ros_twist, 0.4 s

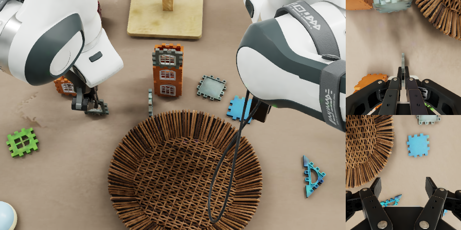R 463 -142 121, 0 0 -100, 91 -42 0, 72. L 496 174 49, 1 0 -100, -100 7 -1, 8. Camera -7 2 867, 50 2 -86, 4 -100 0

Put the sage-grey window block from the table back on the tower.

right_twist: {linear: {x: 0.000, y: 0.000, z: 0.000}, angular: {x: 0.00, y: 0.00, z: 0.00}}
right_gripper: {position: 0.072}
left_twist: {linear: {x: 0.000, y: 0.000, z: 0.000}, angular: {x: 0.00, y: 0.00, z: 0.00}}
left_gripper: {position: 0.000}
